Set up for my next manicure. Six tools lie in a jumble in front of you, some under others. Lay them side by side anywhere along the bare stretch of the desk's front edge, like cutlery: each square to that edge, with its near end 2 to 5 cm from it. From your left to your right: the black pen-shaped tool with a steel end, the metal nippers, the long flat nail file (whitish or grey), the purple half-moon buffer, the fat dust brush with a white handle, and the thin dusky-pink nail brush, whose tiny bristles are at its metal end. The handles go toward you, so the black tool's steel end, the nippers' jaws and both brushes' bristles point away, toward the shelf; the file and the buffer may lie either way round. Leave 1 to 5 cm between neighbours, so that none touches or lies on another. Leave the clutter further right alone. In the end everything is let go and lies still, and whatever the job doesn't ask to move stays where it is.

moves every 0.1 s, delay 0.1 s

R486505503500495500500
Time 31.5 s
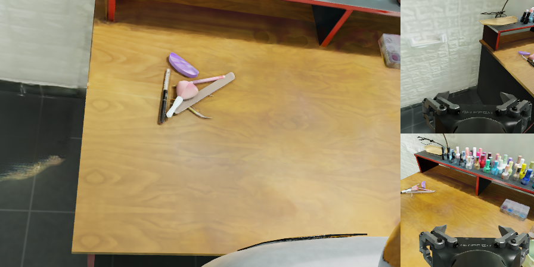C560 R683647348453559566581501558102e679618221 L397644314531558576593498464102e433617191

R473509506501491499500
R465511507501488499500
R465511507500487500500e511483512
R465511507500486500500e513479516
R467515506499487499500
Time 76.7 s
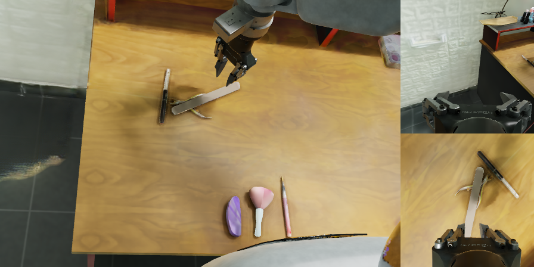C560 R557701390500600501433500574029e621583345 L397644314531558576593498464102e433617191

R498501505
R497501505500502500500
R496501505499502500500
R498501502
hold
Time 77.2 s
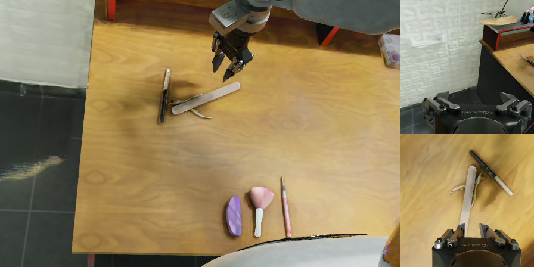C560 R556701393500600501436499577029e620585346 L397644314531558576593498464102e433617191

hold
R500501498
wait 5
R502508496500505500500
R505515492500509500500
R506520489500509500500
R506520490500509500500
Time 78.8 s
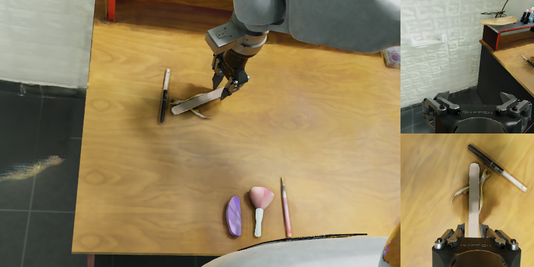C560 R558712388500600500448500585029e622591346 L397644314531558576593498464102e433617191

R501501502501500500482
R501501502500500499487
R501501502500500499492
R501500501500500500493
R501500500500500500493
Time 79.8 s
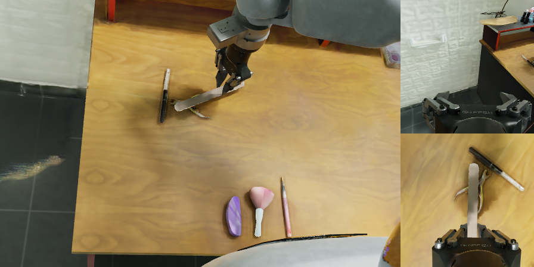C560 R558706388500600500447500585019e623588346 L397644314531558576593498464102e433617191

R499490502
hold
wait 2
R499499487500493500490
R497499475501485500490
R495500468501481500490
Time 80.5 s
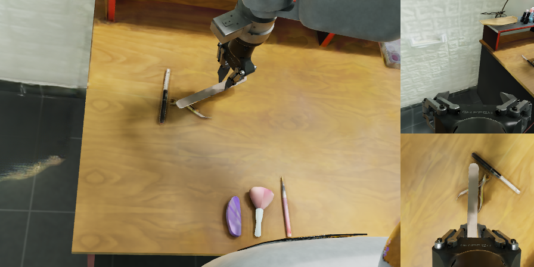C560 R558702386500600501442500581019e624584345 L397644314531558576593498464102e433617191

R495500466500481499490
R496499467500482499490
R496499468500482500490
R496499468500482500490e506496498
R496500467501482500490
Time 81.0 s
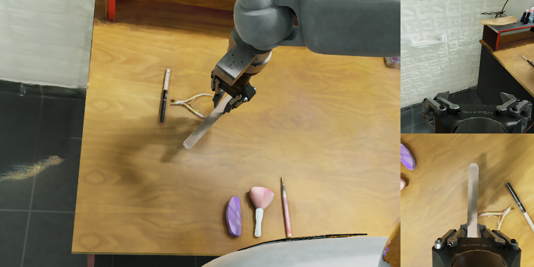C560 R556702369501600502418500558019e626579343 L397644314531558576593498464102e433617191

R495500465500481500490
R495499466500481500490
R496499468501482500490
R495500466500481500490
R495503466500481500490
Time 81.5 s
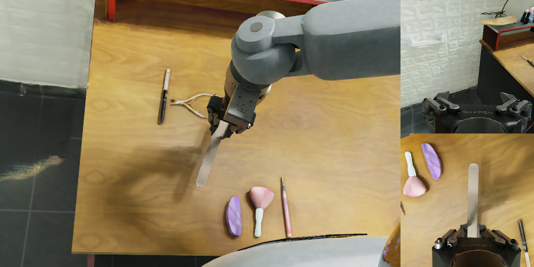C560 R554702351500600503403499525019e627576343 L397644314531558576593498464102e433617191

R495504468501482500490
R498503479500489500490e499504501
R498506483500490500490e500509502
R497510483500489500490
R497510479499489500490
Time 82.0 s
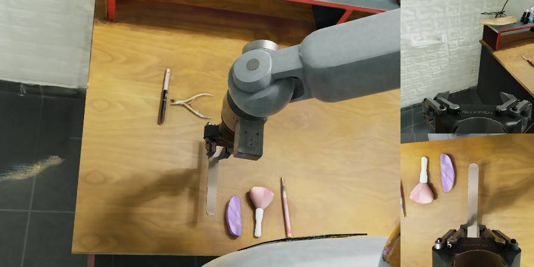C560 R553704342500600505400499504019e626577343 L397644314531558576593498464102e433617191

R498506487499494500490
R499508493
R499511496
R499511497e501515502
R499509498e503515502
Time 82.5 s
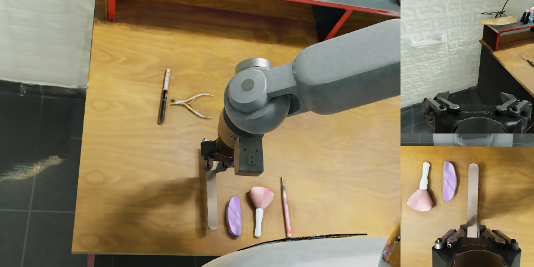C560 R553709337500600504400500496019e624580344 L397644314531558576593498464102e433617191

R498507498
R499506499
R499506500
R499506499
R499505499
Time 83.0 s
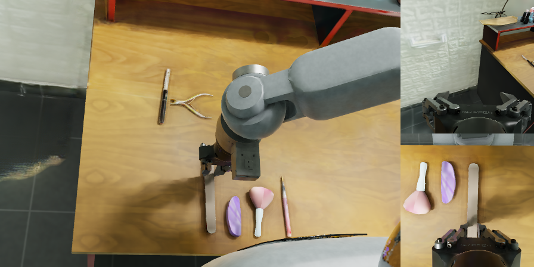C560 R553711337499600503400500497019e624584345 L397644314531558576593498464102e433617191

R499503499e502508501
R498502500e502507500
hold
hold
hold
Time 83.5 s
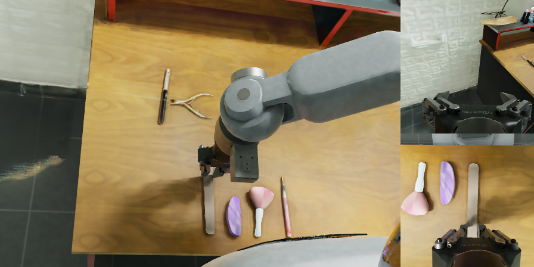C560 R553712336499600503400499497019e625585345 L397644314531558576593498464102e433617191

hold
R500500500501500500514
R500500500500500500508
R500500498500499500505
hold
hold
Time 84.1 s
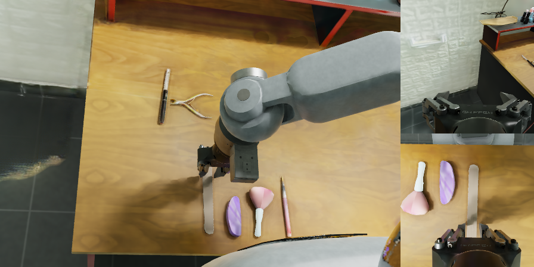C560 R553712336499600504400499496027e625585345 L397644314531558576593498464102e433617191

hold
R500487501
R499473503
R493471514500501500493
R488477522500502501493
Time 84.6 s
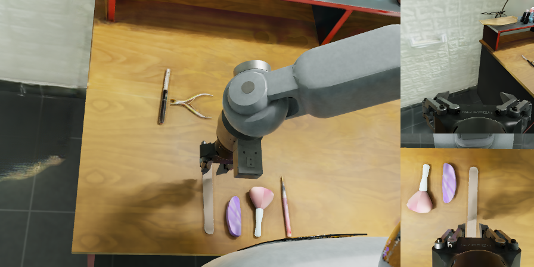C560 R552706337500600503400500496026e625582344 L397644314531558576593498464102e433617191

R485486530500502501495
R485492532500502500500
R484497533e491510504
R484499532500502500500e491514504
R483501530
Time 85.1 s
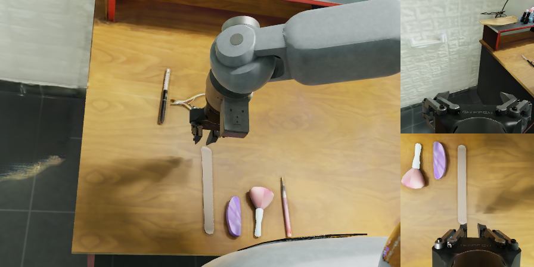C560 R546701351500600503400500499020e622582345 L397644314531558576593498464102e433617191

R483500532500503500500
R484500531500503500500
R484500532499502501500
R485500531499502500500e486514503
R485500532500503500500e484515503
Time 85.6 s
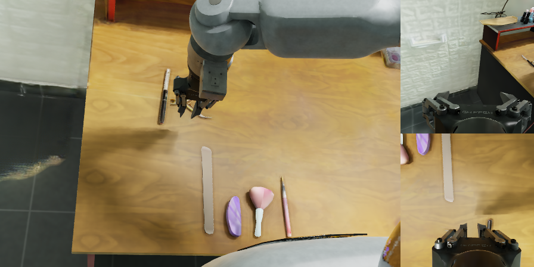C560 R537701368500600501400500503020e614586347 L397644314531558576593498464102e433617191

R489500518
R491500517
R490500517499501500500
R490500519
R494500512
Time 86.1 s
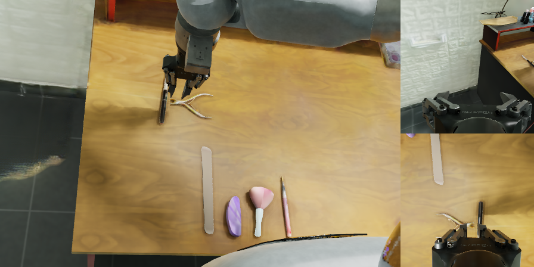C560 R533701377500600501400500505020e609590347 L397644314531558576593498464102e433617191

R495500508
R494500508
R494500509500501500500
R495500507
R496500505
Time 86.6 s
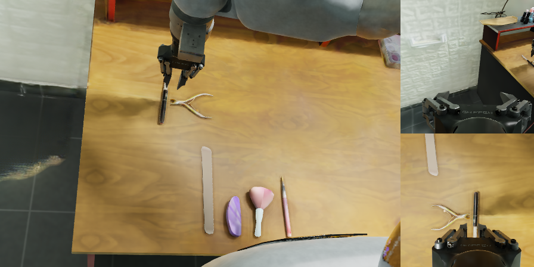C560 R530701382500600501400500506020e604592348 L397644314531558576593498464102e433617191

R497500505
R497500505
R496500505499501500500
R496500504
R498500502
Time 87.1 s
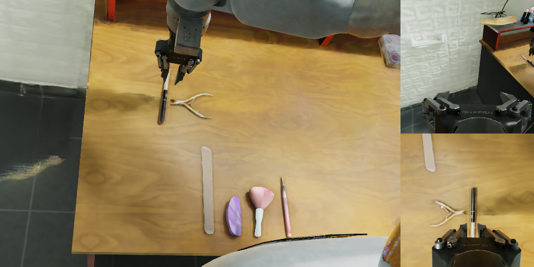C560 R529701385500600500400500507020e602593348 L397644314531558576593498464102e433617191

hold
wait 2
R498508499
R498515499
R499519499
R499519499
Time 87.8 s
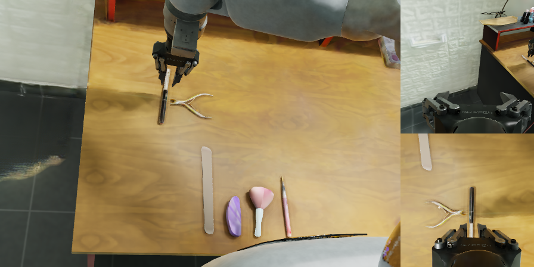C560 R528705385500600500400500507020e601595348 L397644314531558576593498464102e433617191

R499518500
R500517500
R501511501
R500507500
R499503501501500500479
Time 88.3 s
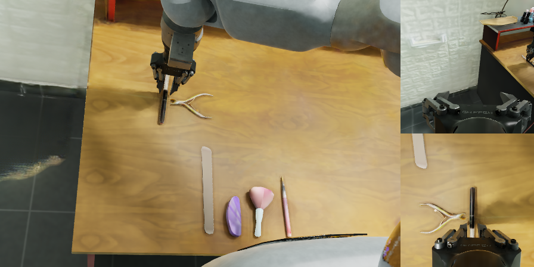C560 R528712384500600500400500507020e599599347 L397644314531558576593498464102e433617191

R500502500500500500479
R500500500500500500488
R500500500500500500491
R499500500500500500491
R499500500500500500491
R500493500
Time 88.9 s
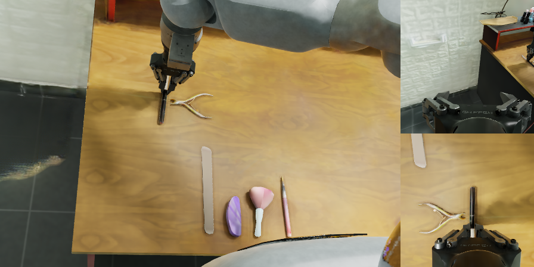C560 R528712385500600500400500507010e599599347 L397644314531558576593498464102e433617191

R500485500
R500472502
R500464503
R500476504
R500491503
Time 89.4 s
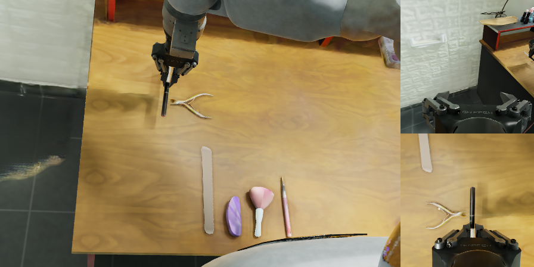C560 R527702385500600500400500507010e600594348 L397644314531558576593498464102e433617191

hold
hold
hold
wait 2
R499499487500499500490
R497499473
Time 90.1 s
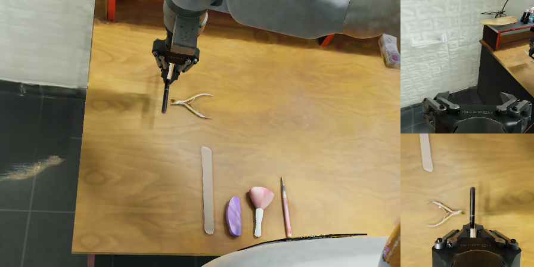C560 R528702384500600500400500507010e601593348 L397644314531558576593498464102e433617191

R495500466500497501490
R494500466500497501490
R495499467
R494499467500497500490
R494499467500497500490
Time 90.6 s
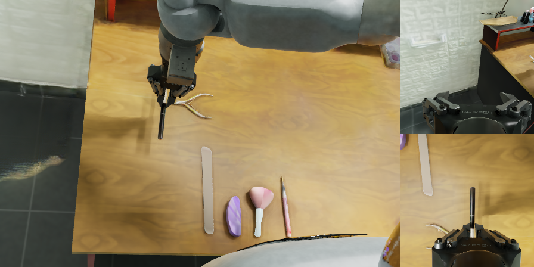C560 R526702366500600500400500504010e604591348 L397644314531558576593498464102e433617191

R494499467
R494499466500497501490
R494499466500497501490
R495499467
R494499467500497500490
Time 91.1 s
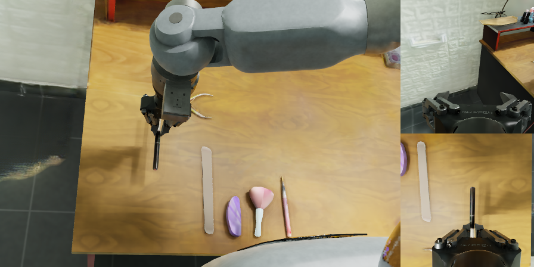C560 R524702349500600500400500502010e604590348 L397644314531558576593498464102e433617191

R493499466500497500490
R493499466
R494501466500497500490e494507500
R494504466500497500490e493509500
R496504477
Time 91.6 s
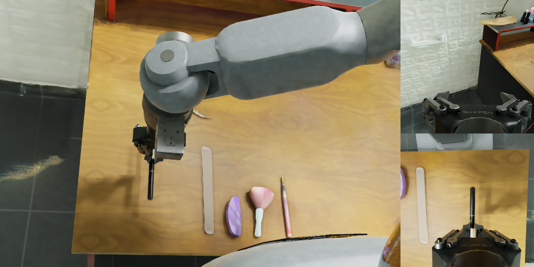C560 R522702335500600501400500499010e602590348 L397644314531558576593498464102e433617191

R497507482500498501490
R496510483
R497511479499498500490
R498506488
R498508495
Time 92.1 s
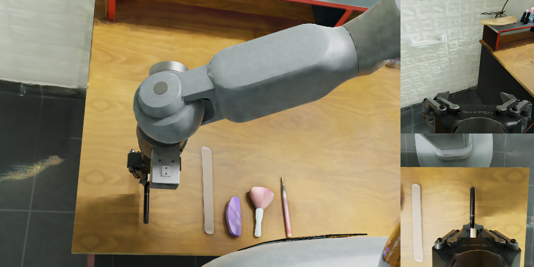C560 R521705326499600500400499497010e599594347 L397644314531558576593498464102e433617191

R498511497
R498511496
R498509498
R498507499
R499507499
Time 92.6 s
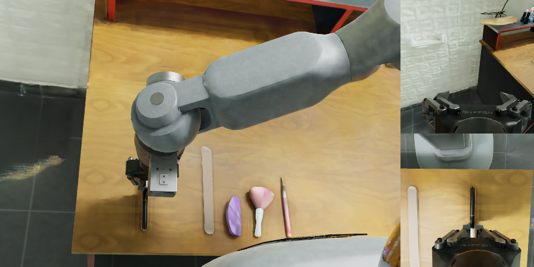C560 R520709325499600500400499497010e598596347 L397644314531558576593498464102e433617191

R498507498
R498507498
R498505498
R499503499
R498502500
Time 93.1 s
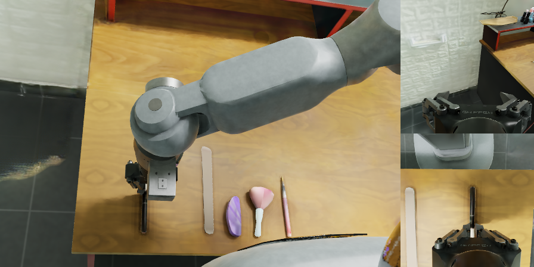C560 R520712324500600500400500497010e597598347 L397644314531558576593498464102e433617191

R498501500
R498501500
R498501499
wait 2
R500500500500500500514
R500500500500500500510
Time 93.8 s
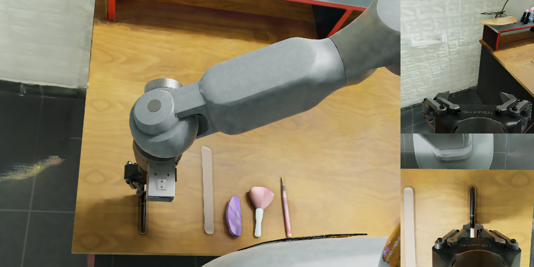C560 R520712324499600500400499497011e597598347 L397644314531558576593498464102e433617191

R500500500500500500507
hold
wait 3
R501486502
R501473503
R502472512501492500500
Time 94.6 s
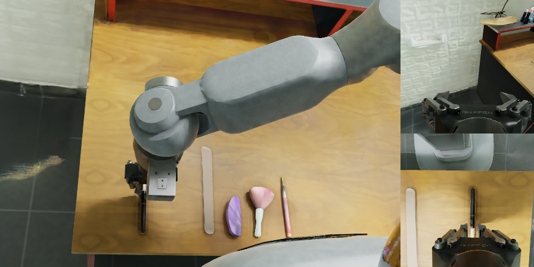C560 R520709324500600500400500497019e597596347 L397644314531558576593498464102e433617191

R505479518502484500500
R509486524502482500500
R510491526502482500500
R510496528502483500500e517498500
R509498527501483501500e518503500
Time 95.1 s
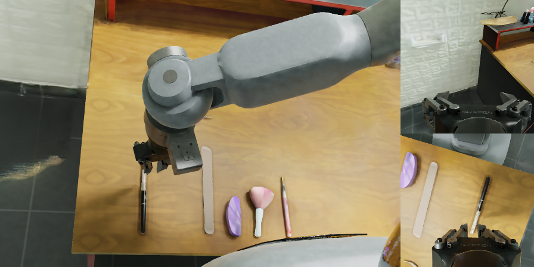C560 R524701335499600502407500464019e603588347 L397644314531558576593498464102e433617191

R509499525501483501500
R509499526501483501500
R510499527501483500500
R511499529502484500500
R510498528501483501500e515499499
